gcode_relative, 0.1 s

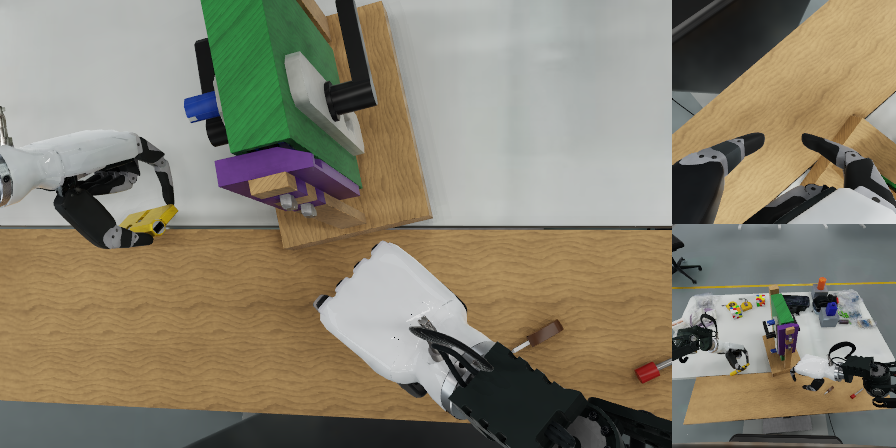R 262 -40 154, -21 27 -94, 57 82 11, 30, tips -3 111 204, -4 161 211, -13 120 143, -34 125 144, -52 130 146. L 352 185 93, -48 -52 -71, 87 -21 -44, 38, tips 11 106 207, 12 164 212, 20 119 144, 41 125 145, 59 131 146. Camera 317 -162 859, 6 22 -97, 12 -97 -21

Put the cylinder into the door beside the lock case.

T1 G91 G1 X0.0 Y0.0 Z0.0 A0.0 B0.0 C0.0 S35.9
T2 G91 G1 X-11.4 Y-10.0 Z3.0 A-1.9 B2.6 C1.3 S0.0
